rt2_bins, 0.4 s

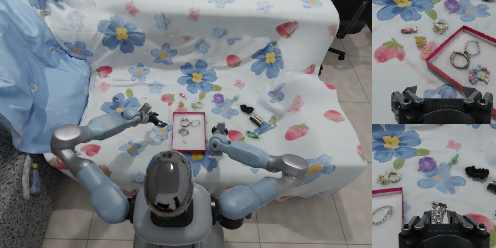R 546 -248 121, 70 -16 -70, -19 -98 3, 30. L 598 113 109, 40 -46 -79, -75 -66 0, 90. Camera -137 -48 1365, 49 1 -87, 1 -100 0

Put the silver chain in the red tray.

0 112 214 127 131 125 175 255 128 128 128 128 128 128 32
